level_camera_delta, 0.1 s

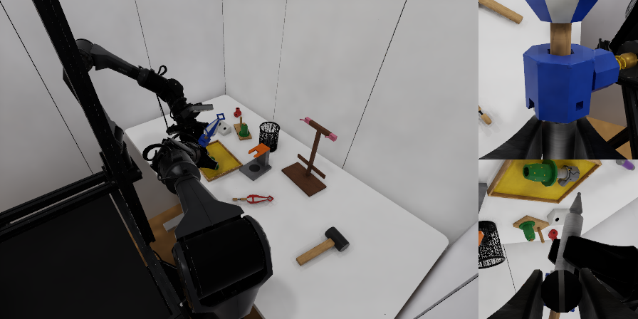R -119 450 530, 3 61 79, -91 -31 27, 21. L -120 485 598, 46 48 -75, -71 -31 -63, 18. Camera 696, 0 67 75, 100 0 0

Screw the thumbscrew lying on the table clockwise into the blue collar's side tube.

R502501507500500501479 L500500500500500500482
